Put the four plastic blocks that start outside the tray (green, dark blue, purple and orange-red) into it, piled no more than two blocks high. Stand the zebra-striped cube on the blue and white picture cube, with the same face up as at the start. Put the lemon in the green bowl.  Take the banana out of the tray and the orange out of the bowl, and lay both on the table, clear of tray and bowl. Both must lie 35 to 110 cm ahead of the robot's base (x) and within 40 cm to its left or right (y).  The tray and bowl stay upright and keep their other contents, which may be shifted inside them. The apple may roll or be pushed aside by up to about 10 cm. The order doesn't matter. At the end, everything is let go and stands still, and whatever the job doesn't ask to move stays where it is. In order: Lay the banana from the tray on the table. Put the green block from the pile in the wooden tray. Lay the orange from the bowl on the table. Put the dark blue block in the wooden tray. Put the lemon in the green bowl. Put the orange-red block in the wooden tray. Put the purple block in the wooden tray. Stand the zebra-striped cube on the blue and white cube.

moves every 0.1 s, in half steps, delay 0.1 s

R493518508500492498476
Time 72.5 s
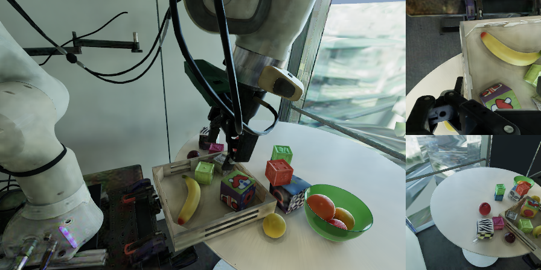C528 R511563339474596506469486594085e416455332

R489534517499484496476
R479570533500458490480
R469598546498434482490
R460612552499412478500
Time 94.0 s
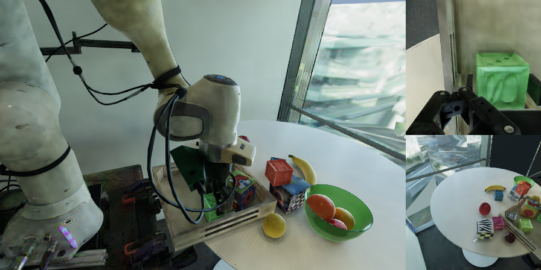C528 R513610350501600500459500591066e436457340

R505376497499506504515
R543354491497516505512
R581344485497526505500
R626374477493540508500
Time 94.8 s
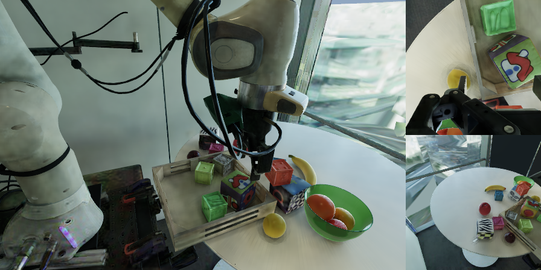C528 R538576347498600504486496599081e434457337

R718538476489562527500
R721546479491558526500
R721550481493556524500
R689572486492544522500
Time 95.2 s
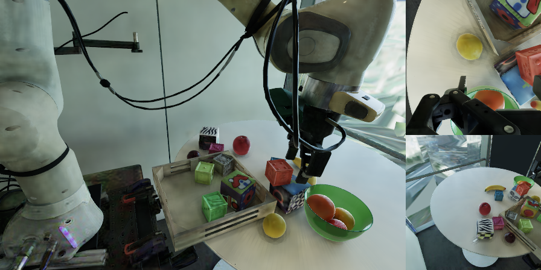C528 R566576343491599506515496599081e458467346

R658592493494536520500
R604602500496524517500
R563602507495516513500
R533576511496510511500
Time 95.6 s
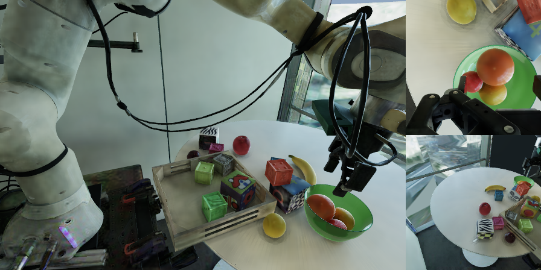C528 R583586341487599506528498596081e476480349

R517550513498508509500
R511530514500508508500
R506522511500508508500
R504522509500506508500
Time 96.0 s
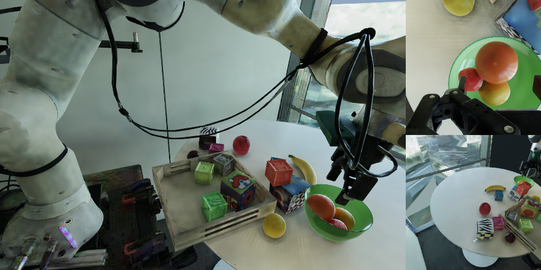C528 R585589341486599505528499596081e481485350

R502526510500506508500
R504528507499504506500
R503524503
R502514502
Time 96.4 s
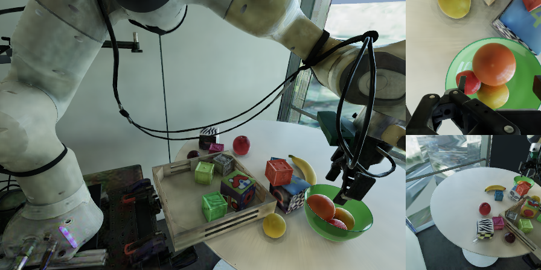C528 R585592343483598505531500595081e482487350

hold
R500494500
R498490498
R498492498
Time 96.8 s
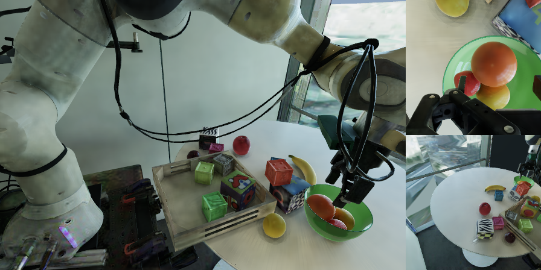C528 R586593343483598505531500595081e483489350

R495494497
R493496497
R494496499
R494496499
R494496499
R494496499
R494498499
R494500499
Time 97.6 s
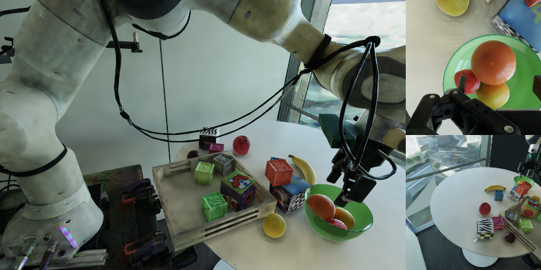C528 R586592343483598505531500595081e483488349

R494502499
R494502501
hold
hold
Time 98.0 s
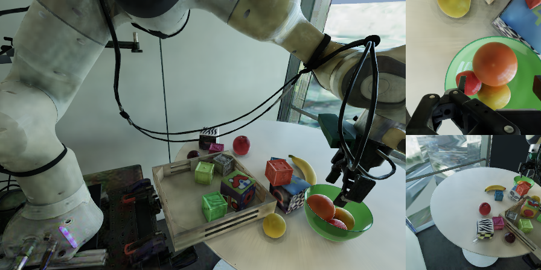C528 R585592342483598505531501595081e483488349

hold
hold
hold
R504502499
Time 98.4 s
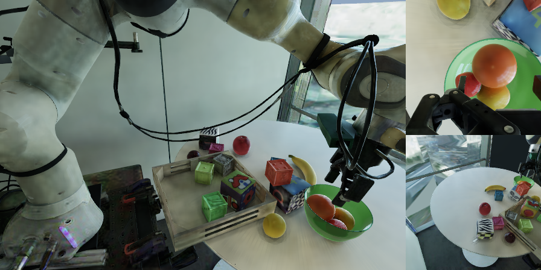C528 R585592343483598505531501595081e483488349

R503502497
R503502497
R504518499
R502532500
R498554502
R497570505
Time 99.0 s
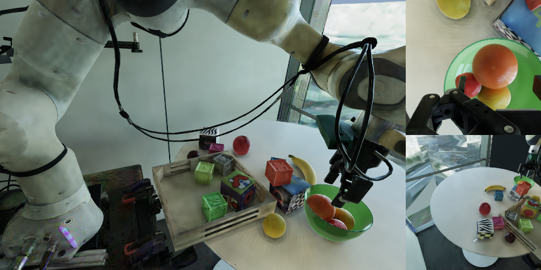C528 R584595343483598505531501595081e483488350

R497576505
R499578504
R501568504
R505558503
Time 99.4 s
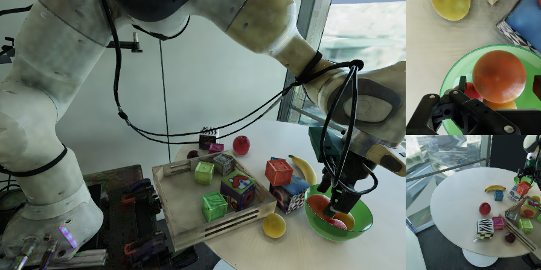C528 R582604343483598504531502595081e484489350

R507544503
R509534504
R509526504
R511520504
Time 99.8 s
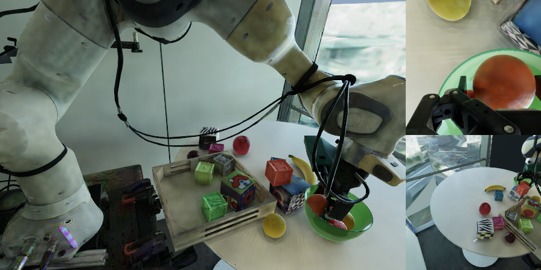C528 R582608343483598503531502595081e485491351

R511516504
R511514504
R511514504
R511514504
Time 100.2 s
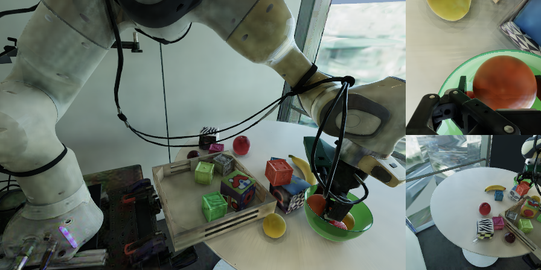C528 R582608343483598504531502595081e485491351

R511514504504500499460
R510512500502500500460
R510506498502500500460
R509504496500500500460
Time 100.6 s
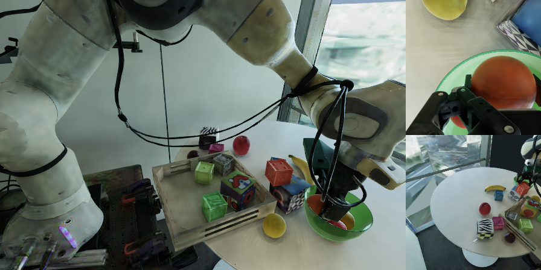C528 R582610344483598505531500595067e485492351

R507504496500500500460
R507504496500500500460
R507504496500500500460
R507504494
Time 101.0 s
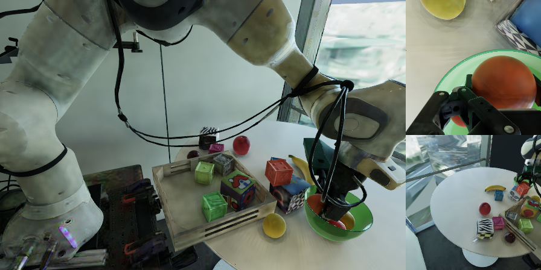C528 R582610345483598506531500595067e485492351

R505504493
R505504493
R504504491
R504502491
R504502491
R504502491
R504502491
R504484491
R504466491
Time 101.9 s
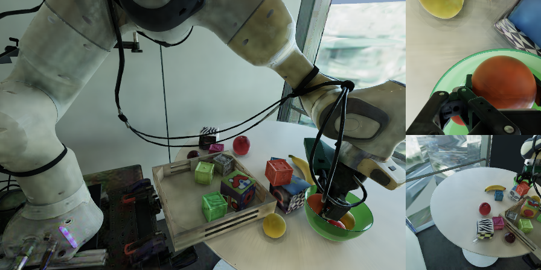C528 R583610345483598506531499595067e485492351

R503426493
R497388497
R487370525
R476364552498500500490
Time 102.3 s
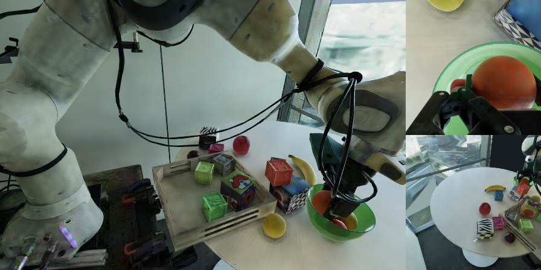C528 R586602344485599506531499595067e484491351

R465392602
R454424639494502499490
R446462667491504498490
R442490676491504496490
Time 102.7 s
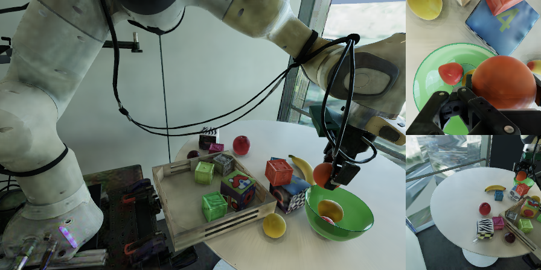C528 R586590361488599507529497596067e480486355

R444506676490504494490
R446510669492506491490
R449506662492506490490
R455506661492506490490
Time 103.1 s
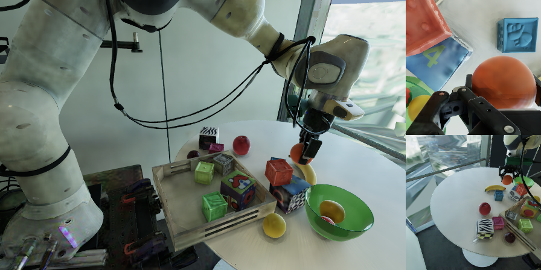C528 R581593393492600504529499596067e476486366

R458512658492506490490
R463518659494506489490
R471534641494506489490
R480544625494504491490
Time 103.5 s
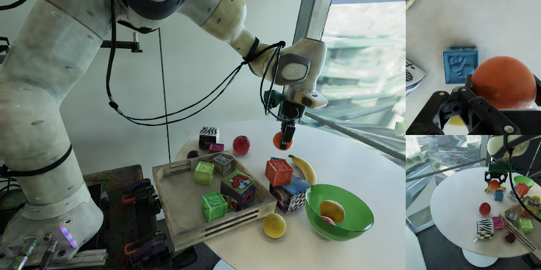C528 R577597415496600503529498596067e474488374

R489552592492504493490
R496556566492504493490
R501550541495506495490
R501544524495506495490
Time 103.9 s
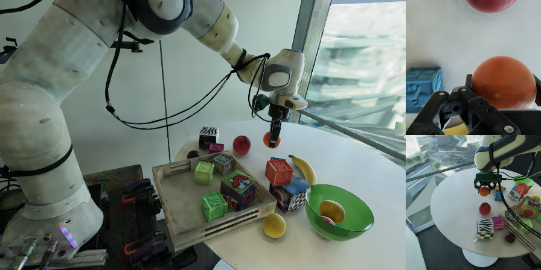C528 R575607427499600501529499596067e474495380

R501532514497506497490
R498522511497504497490
R496512509
R494506510
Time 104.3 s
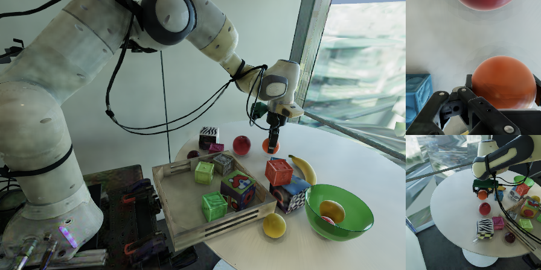C528 R576614428500600500529500596067e476499382

R494502510
R493500508
R493494508
R491492508
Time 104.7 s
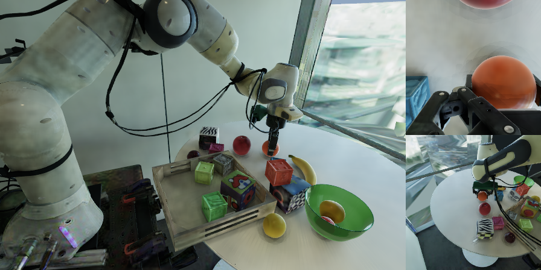C528 R576615428500600500529500596067e476500382

R491492508
R491492508
R491492508
R491492508
R491492508
R491492508
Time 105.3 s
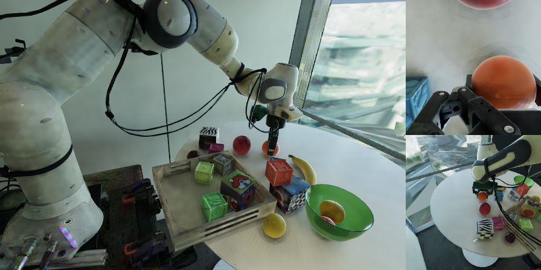C528 R576615429501600499530500595067e476500383

R493492506
R492492502
R495492497
R496492493
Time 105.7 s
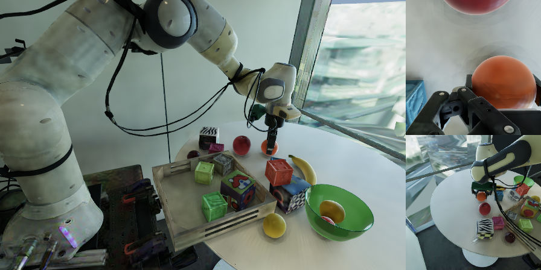C528 R575615430501600500531500595067e476500382

R498492490
R496494491
R494496493
R492500493
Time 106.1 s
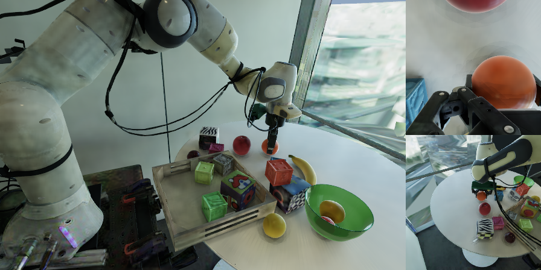C528 R576614429501600500531500595067e476500382

R493500495
R495500497
hold
hold
